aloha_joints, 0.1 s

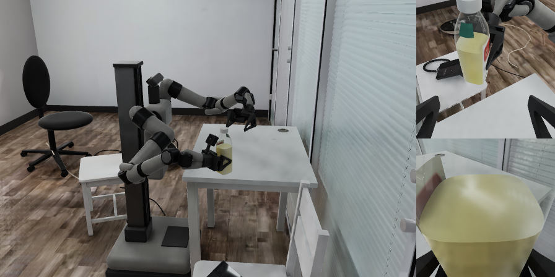R joints 32 52 75 -124 59 37 -73, 419 -383 118, 69 69 -21, 70 -71 0, 60. L joints -62 -4 -32 -82 20 36 -81, 464 -250 220, -42 -78 -47, -88 47 -1, 90. Torso joints 393. Base. Camera 490 -1826 740, -9 93 -34, 100 10 0
[-1.085, -0.072, -0.563, -1.430, 0.344, 0.631, -1.414, 0.99, 0.557, 0.906, 1.306, -2.168, 1.021, 0.641, -1.267, 0.67, 0.393, 0.000, 0.000, 0.000]

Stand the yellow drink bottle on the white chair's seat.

[-1.088, -0.066, -0.562, -1.429, 0.345, 0.629, -1.420, 1.00, 0.577, 0.856, 1.341, -2.170, 1.001, 0.669, -1.184, 0.22, 0.393, 0.000, 0.000, 0.000]
